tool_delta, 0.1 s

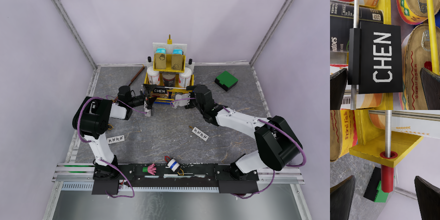R 148 700 505, -25 46 85, 5 -87 48, 69. L -81 735 528, 92 15 37, -4 96 -28, 83. Camera 857, -3 87 49, 100 3 0

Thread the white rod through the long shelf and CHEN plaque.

R496498474498494523515 L521489483506489481501
